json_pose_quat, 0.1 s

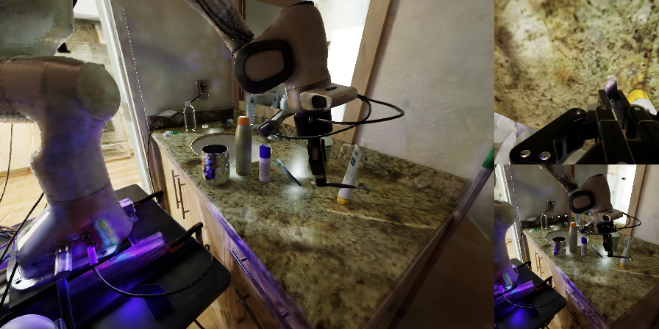R 397 -364 92, 10 -27 -96, 92 39 -1, 13. Camera -18 -507 327, 66 61 -44, 68 -73 2
{"arm": {"position": [0.397, -0.364, 0.092], "rotation": [0.118, 0.546, 0.825, -0.083], "gripper": 0.013}}

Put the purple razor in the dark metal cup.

{"arm": {"position": [0.397, -0.362, 0.093], "rotation": [0.116, 0.549, 0.824, -0.078], "gripper": 0.000}}
